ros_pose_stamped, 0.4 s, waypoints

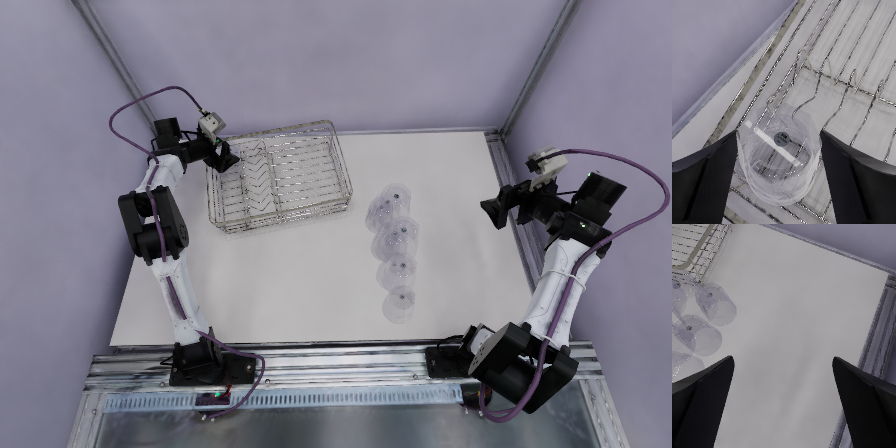R 298 -365 279, 85 41 -34, 43 -90 0, 90. L 605 315 119, 64 -65 -40, -75 -65 -14, 71. Camera -156 -6 947, 51 1 -86, -3 -100 -2
right_pose: {position: {x: 0.2982, y: -0.3654, z: 0.2792}, orientation: {x: -0.798, y: -0.183, z: -0.560, w: 0.125}}
right_gripper: {position: 0.0897}
left_pose: {position: {x: 0.6047, y: 0.3152, z: 0.1187}, orientation: {x: 0.745, y: -0.381, z: 0.519, w: 0.171}}
left_gripper: {position: 0.0708}

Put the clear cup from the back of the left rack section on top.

right_pose: {position: {x: 0.2982, y: -0.3653, z: 0.2792}, orientation: {x: -0.798, y: -0.183, z: -0.560, w: 0.125}}
right_gripper: {position: 0.0898}
left_pose: {position: {x: 0.5929, y: 0.3068, z: 0.2011}, orientation: {x: 0.744, y: -0.360, z: 0.530, w: 0.190}}
left_gripper: {position: 0.0305}
